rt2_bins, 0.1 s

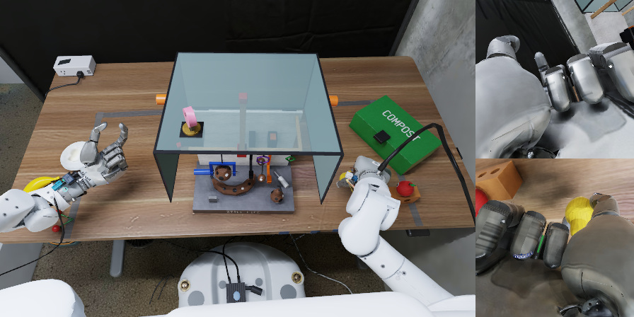R 407 -315 75, 1 3 -100, -59 81 2, 37, tips -64 -142 230, -63 -190 231, -28 -145 132, -7 -147 129, 13 -153 122. L 525 322 240, 30 -47 83, 24 -81 -54, 29, tips -67 148 218, -68 187 219, -33 152 123, -12 153 120, 8 160 113. Camera 33 31 868, 51 -3 -86, -7 -100 0

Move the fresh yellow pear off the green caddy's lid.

0 124 133 126 127 127 125 255 128 128 128 128 128 128 128 128 128 128 128 128 128 128 128 128 128 128 128 128 128 172 128 128 128 128 128 128 128 128 128 128 128 128 128 128 128
